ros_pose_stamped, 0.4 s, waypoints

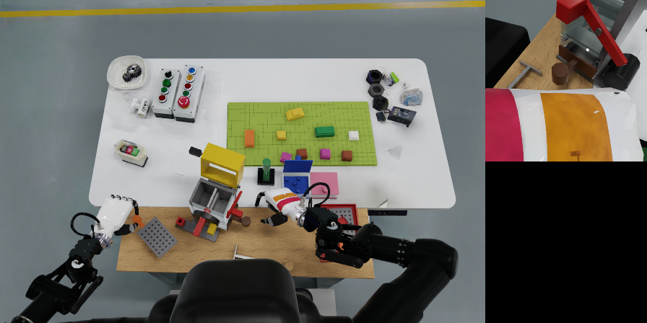R 350 -57 98, -23 79 -56, 94 33 8, 42, tips -71 107 182, -80 176 201, -69 120 145, -87 120 134, -108 124 127. L 339 319 54, 5 -46 -88, 100 0 6, 23, tips -1 142 170, 5 190 183, 17 144 132, 32 153 122, 53 161 116. Camera 19 -29 1207, 41 2 -91, 2 -100 -2
right_pose: {position: {x: 0.3504, y: -0.0566, z: 0.0983}, orientation: {x: -0.496, y: -0.732, z: -0.298, w: 0.360}}
right_gripper: {position: 0.0415}
right_thumb: {thumb_x: -0.0714, thumb_y: 0.1070, thumb_z: 0.1815}
right_index: {index_x: -0.0802, index_y: 0.1758, index_z: 0.2007}
right_middle: {middle_x: -0.0692, middle_y: 0.1199, middle_z: 0.1446}
right_ring: {ring_x: -0.0872, ring_y: 0.1196, ring_z: 0.1343}
right_little: {little_x: -0.1080, little_y: 0.1243, little_z: 0.1266}
left_pose: {position: {x: 0.3386, y: 0.3192, z: 0.0536}, orientation: {x: 0.690, y: 0.683, z: -0.147, w: 0.189}}
left_gripper: {position: 0.0231}
left_thumb: {thumb_x: -0.0009, thumb_y: 0.1418, thumb_z: 0.1703}
left_index: {index_x: 0.0050, index_y: 0.1902, index_z: 0.1829}
left_middle: {middle_x: 0.0166, middle_y: 0.1437, middle_z: 0.1318}
left_ring: {ring_x: 0.0323, ring_y: 0.1527, ring_z: 0.1224}
left_little: {little_x: 0.0531, little_y: 0.1613, little_z: 0.1161}

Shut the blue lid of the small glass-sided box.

right_pose: {position: {x: 0.3686, y: -0.0757, z: 0.1066}, orientation: {x: -0.501, y: -0.732, z: -0.295, w: 0.354}}
right_gripper: {position: 0.0481}
right_thumb: {thumb_x: -0.0713, thumb_y: 0.1080, thumb_z: 0.1815}
right_index: {index_x: -0.0802, index_y: 0.1754, index_z: 0.2008}
left_pose: {position: {x: 0.3404, y: 0.3127, z: 0.0724}, orientation: {x: 0.681, y: 0.680, z: -0.173, w: 0.208}}
left_gripper: {position: 0.0072}
left_thumb: {thumb_x: -0.0008, thumb_y: 0.1417, thumb_z: 0.1703}
left_index: {index_x: 0.0050, index_y: 0.1900, index_z: 0.1829}
left_ring: {ring_x: 0.0323, ring_y: 0.1527, ring_z: 0.1223}
